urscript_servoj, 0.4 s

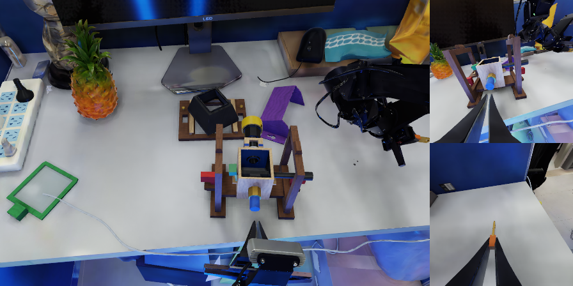R joints -8 127 92 -57 56 104, 380 -505 68, -17 -82 -54, -95 27 -11, 9. L joints -76 142 64 84 -58 17, 274 -137 69, 96 -28 0, -27 -94 -19, 6. Camera 71 -12 607, 59 -15 -80, -25 -97 0
servoj([-0.1409, 2.2142, 1.5994, -1.0018, 0.9857, 1.8101]) # right
rq_move(230) # right
servoj([-1.3291, 2.4821, 1.1247, 1.4582, -1.0172, 0.3015]) # left
rq_move(239) # left

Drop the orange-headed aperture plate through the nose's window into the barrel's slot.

servoj([-0.1073, 2.0984, 1.7951, -1.1562, 0.7047, 1.7813]) # right
rq_move(255) # right
rq_move(241) # left
